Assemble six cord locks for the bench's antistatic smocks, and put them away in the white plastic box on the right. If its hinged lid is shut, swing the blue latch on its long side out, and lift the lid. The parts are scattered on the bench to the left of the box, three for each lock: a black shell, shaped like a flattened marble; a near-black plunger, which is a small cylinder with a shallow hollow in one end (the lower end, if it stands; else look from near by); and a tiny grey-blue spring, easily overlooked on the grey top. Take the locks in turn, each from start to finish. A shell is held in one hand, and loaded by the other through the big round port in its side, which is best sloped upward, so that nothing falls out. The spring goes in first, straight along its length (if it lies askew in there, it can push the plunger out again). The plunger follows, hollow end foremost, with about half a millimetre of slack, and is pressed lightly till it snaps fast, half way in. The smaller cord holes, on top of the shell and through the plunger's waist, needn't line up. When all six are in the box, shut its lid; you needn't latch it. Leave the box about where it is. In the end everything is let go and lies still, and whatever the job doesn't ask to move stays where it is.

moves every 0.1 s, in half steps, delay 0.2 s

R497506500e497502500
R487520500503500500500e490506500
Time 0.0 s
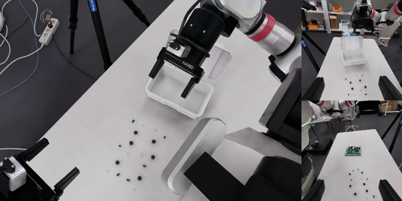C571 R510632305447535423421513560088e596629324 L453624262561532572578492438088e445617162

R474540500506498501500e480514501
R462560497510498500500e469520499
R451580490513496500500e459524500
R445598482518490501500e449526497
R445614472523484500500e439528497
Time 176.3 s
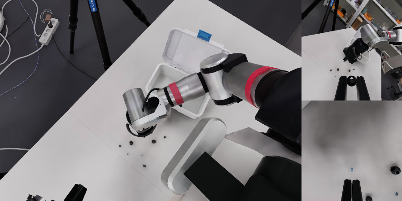C571 R490728299500600500550500413007e548641314 L452668243536530588578439489014e455609144

hold
hold
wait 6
R501510502
R501518502
R503524500
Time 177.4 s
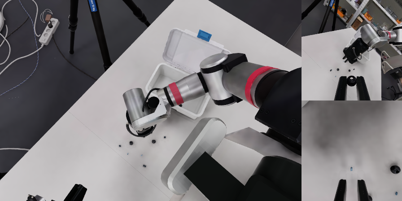C571 R490729299500600500550500413017e548641314 L452668243536530588578439489014e455609144

R504524499
R504516499
R503512498
R500514497
R502512499
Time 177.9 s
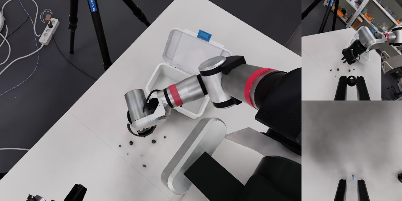C571 R490733300499600500550500413017e547642312 L452668243536530588578439489014e455609144

R502508499
R500506497
R500504497
R502502496499500498488
R502502496500500500488
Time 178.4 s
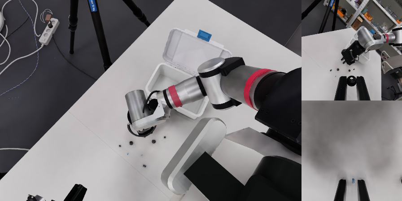C571 R491735300500600500550500413017e547642311 L452668243536530588578439489014e455609144

R500502500500500500494
hold
hold
hold
R503492500
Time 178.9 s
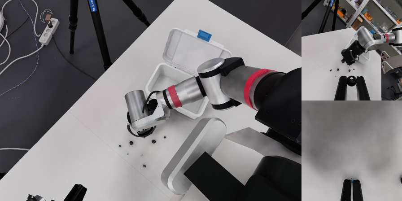C571 R490735300500600499550500413002e547642311 L452668243536530588578439489014e455609144

R503484500
R501478502
R501478502e501488520
R501476502e499486521
R500476503
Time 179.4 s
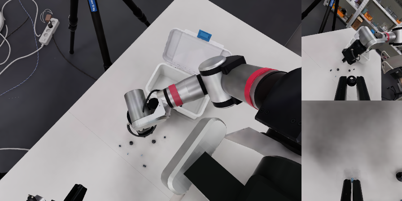C571 R491732299500600499550499413002e548642313 L452668243536530588578439489014e455609144

R500486500
R500494500
hold
hold
hold
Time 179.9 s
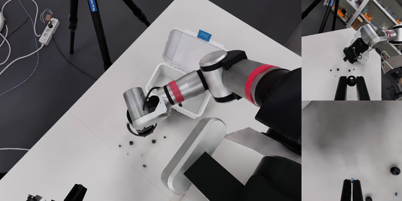C571 R491728300500600499550499413002e548640315 L452668243536530588578439489014e455609144

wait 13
R488498482495504507500e502504496
R453484435483514524500e511512488
R411456382466526545500e523522477
R379412341449536561500e534530465
R367360335434546568500e540534458
R374312355422550569500e544532455
R394284395420548566500e545528457
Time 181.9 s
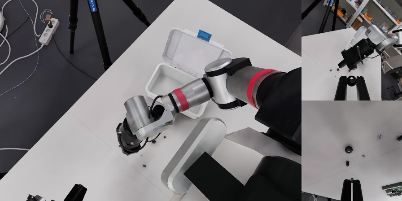C571 R470714274463590476531487406002e553644311 L452668243536530588578439489014e455609144

R423286438428542557500e539524459
R453320473442532546500e531518465
R478386492464518529500e521510478
R493456501487506510500e508504491
R498490501
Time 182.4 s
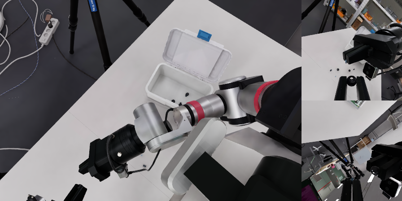C571 R449666254417536458516442420002e562650302 L452668243536530588578439489014e455609144

hold
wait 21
R497498490
R494498477
R493498472
R495500471
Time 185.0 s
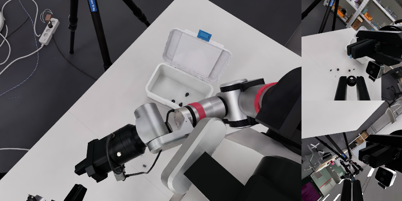C571 R448662253415532458516440421002e562651299 L452668243536530588578439489014e455609144

R498502471
R499506470
R502510480e496500498
R506510488e499498508
R505508496
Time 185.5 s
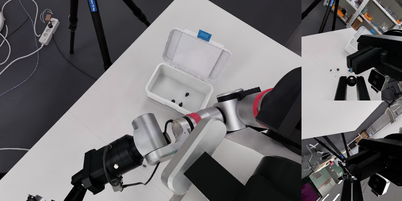C571 R447662246415532458516440422002e561652293 L452668243536530588578439489014e455609144

R505508496
R503508498
R503510498
R503506500
R503504500
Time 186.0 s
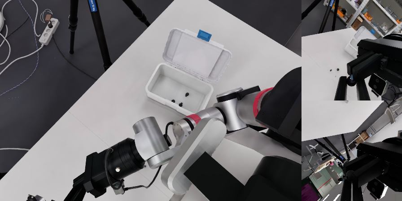C571 R448663245415532458516440422002e561652294 L452668243536530588578439489014e455609144

R502502499500500500515
R500502500500500500515
R500502500500500500509
hold
hold
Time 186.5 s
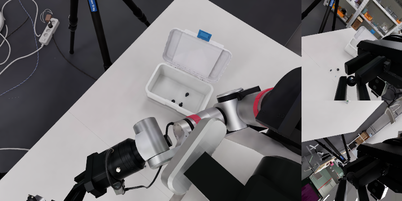C571 R448664244415532458516440422016e561652294 L452668243536530588578439489014e455609144

hold
R495494507
R492486512
R492486516
R496492518
R499498511e496494521
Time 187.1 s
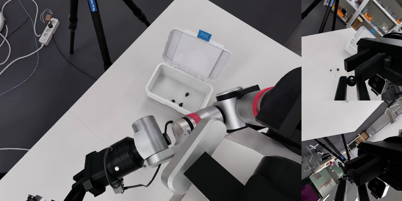C571 R447662246415532458516440422016e560652295 L452668243536530588578439489014e455609144

R500496510e496494521
R500494510
R499496508
R499498508
R500498510
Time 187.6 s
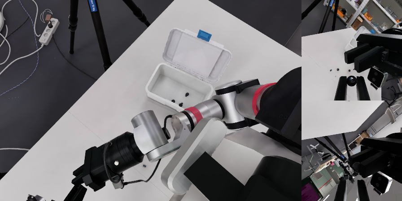C571 R447662249415533458516440422016e560651299 L452668243536530588578439489014e455609144

R502500512
R500498510
R502498509
R502498509
R501498507
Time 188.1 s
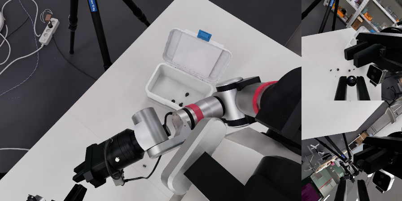C571 R448662251415533458515440422016e560650301 L452668243536530588578439489014e455609144

R501498507
R501498507
R501498507
R501498507
R502498509
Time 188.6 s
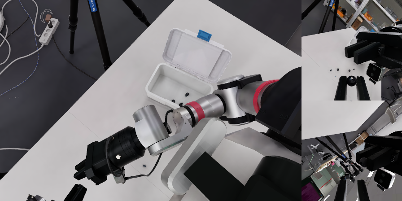C571 R448662252415533458515440422016e561650303 L452668243536530588578439489014e455609144

R502498509
R501498507
R501498507
R499498506
R498498504
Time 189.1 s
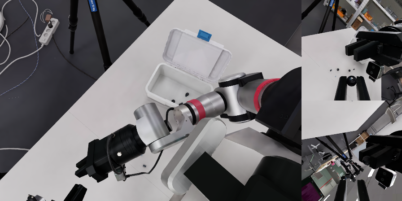C571 R449663254415533458515440422016e562649304 L452668243536530588578439489014e455609144

hold
hold
hold
R500500503e502500499
R501506504493504495500e502500499
R502516506487506490500e503500500
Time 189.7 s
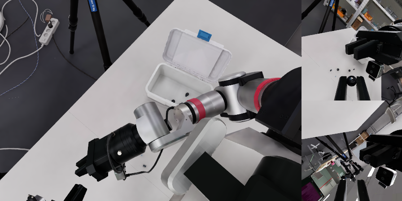C571 R449662255415532458516440422016e562649305 L452668243536530588578439489014e455609144

R505528509483508485500e504500499
R506538513475512479500e506502498
R507544515470516475500e509502498
R509550518466518473500e509502498
R512556521462520471500e510500500
